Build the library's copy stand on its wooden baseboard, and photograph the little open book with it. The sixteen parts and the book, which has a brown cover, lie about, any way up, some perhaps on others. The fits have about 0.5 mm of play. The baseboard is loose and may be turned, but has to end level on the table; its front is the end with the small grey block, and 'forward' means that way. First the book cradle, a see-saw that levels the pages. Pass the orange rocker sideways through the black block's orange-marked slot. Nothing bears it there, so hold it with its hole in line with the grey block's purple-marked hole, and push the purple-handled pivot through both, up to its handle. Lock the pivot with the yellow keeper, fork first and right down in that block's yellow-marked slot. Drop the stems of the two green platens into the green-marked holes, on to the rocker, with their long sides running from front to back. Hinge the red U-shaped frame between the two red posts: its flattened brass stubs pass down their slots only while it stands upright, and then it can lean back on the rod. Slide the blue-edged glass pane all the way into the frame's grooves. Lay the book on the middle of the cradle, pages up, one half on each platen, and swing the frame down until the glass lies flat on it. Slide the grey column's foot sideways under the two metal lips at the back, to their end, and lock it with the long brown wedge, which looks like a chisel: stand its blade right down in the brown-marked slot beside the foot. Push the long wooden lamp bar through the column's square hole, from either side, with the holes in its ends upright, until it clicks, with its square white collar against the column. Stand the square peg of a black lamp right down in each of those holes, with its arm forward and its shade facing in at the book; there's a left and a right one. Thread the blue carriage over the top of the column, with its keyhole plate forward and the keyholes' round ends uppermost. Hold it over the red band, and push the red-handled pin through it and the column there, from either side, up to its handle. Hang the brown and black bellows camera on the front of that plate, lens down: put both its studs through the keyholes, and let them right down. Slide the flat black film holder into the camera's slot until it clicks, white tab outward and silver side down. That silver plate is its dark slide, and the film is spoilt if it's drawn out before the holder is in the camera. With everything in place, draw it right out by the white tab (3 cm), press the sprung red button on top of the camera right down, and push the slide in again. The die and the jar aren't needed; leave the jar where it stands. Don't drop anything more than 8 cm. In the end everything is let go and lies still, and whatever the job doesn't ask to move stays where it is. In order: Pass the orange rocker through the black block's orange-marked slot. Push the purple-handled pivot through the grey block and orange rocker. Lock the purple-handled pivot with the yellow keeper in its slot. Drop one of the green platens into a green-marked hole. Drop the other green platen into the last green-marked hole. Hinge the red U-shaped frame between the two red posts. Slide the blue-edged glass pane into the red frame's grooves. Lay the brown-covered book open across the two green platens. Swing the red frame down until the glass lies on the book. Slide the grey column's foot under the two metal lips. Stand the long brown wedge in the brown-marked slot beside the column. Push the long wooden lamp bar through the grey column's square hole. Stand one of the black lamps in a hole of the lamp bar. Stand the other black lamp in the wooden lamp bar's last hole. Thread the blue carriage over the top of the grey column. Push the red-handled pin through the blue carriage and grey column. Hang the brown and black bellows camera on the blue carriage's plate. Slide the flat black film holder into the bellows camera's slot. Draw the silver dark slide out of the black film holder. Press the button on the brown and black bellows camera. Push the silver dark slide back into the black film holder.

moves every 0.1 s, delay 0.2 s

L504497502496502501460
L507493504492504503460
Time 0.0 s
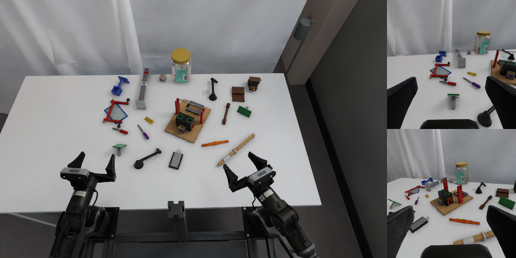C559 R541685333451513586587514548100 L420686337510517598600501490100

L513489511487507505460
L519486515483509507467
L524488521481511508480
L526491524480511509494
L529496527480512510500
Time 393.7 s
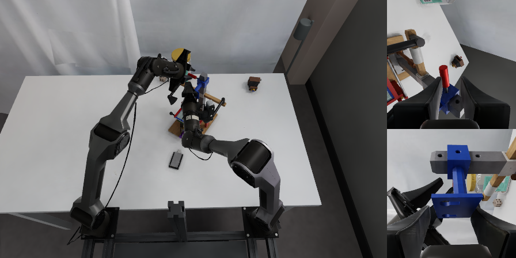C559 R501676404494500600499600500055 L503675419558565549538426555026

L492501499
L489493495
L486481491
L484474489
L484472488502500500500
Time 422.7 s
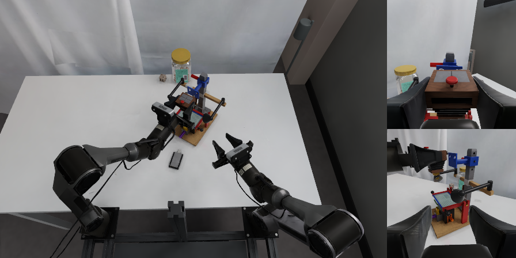C559 R527686354449512585586501552051 L497673386555496584583495445056

L505505507500501503490
L506504507
L505504506
L504504503
L503504501
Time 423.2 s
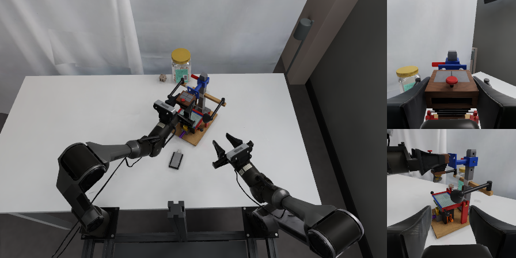C559 R527686354449512585586501551051 L498674389554497584584499446056

L503504500
L502504500
L502504500
L502503500
hold
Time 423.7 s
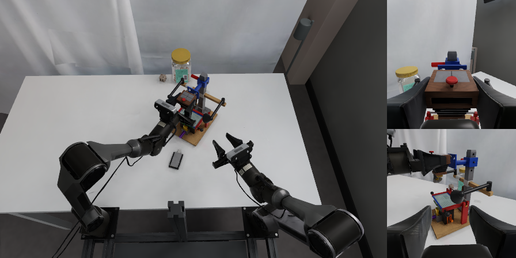C559 R527686354449512585586501551051 L499674390555497584584499445056

hold
hold
hold
L501500502499500500490
L502500504499501499490
L502500505
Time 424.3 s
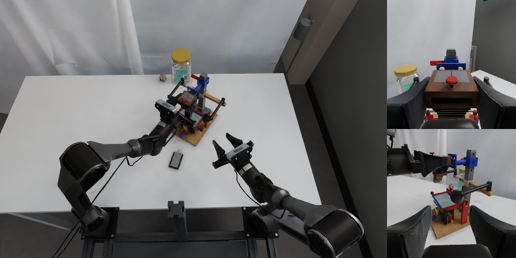C559 R527686354449512585586501551051 L499675390555499583583500445056

L503500504
L503500504
L503499504
L501499503
hold
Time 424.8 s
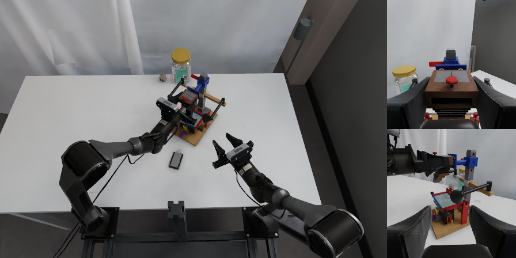C559 R527686354449512585586501551051 L500675392556499583583500444056

hold
hold
hold
L501499502
L502499504
L502499505
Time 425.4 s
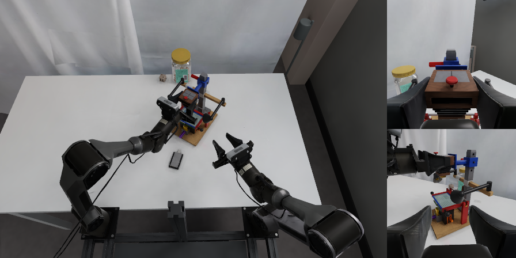C559 R527686354449512585586501551051 L500675392556499583583499444056

L503499504
L502499503
hold
hold
hold
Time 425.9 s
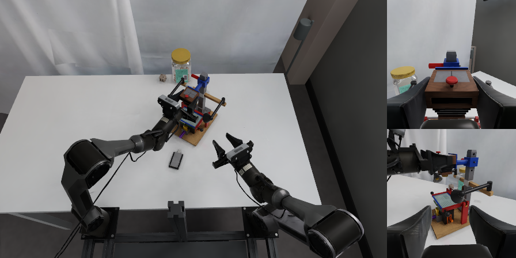C559 R527686354449512585586501551051 L501674394556499583583499444056

hold
L500503499
L500505498
L500507497500501499490
L501510496
L500511497
L500513498
L499512498
L500511498
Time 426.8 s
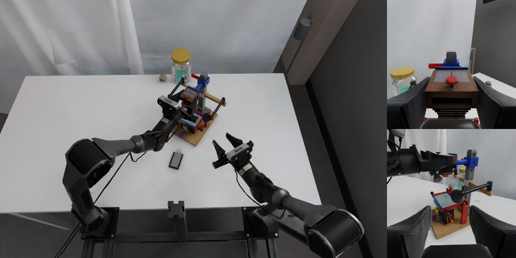C559 R527686354449512585586501551051 L501675394556497583583498444056

L500512498498500502490
L500511498
L499511498
L499511498
L499509498
L500505499
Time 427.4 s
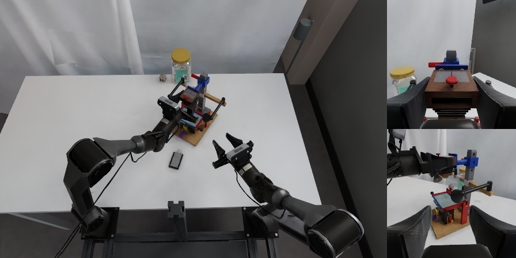C559 R527686354449512585586501551051 L501676394556497583583498444056

L500501499
hold
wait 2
R500500500500500500515 L500501499500500501515
R500500500500500500515 L500501499500500500515
R500499500500500500507 L500501499500500500512
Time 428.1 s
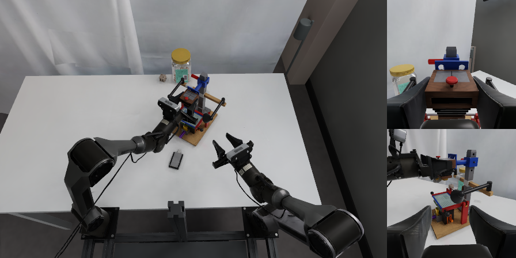C559 R527686354449512585586501551054 L501677394556498583583498444057

hold
hold
hold
R493504502495499501500
R487507505492497502500
R478511509486496503500 L496497495
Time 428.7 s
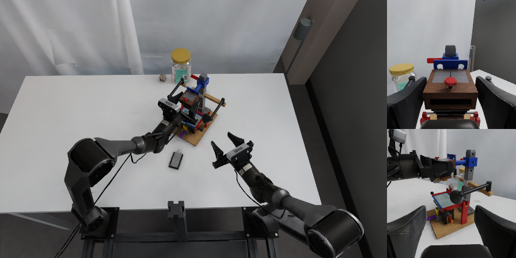C559 R527686354449512585586501551065 L501678393556499583583498444069

R471513511481495504500 L493494489501500499500
R466516510478495503500 L487494480
R465519508477495502500 L482492474502500498500
R466519506477497502500 L483483476499501499500
R467520504477498501500 L486474481494503501500
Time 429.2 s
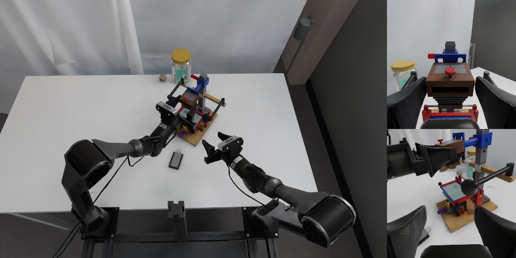C559 R518692358444529578583516553065 L499679389557500583582499443069

R468520502477499500500 L488467483491504503500
R469520501477500499500 L489469482489505505500
R470521499477502498500 L486471479489505506500
R471522497477503496500 L484470477489505507500
R474521495478504495500 L480471474490505507500
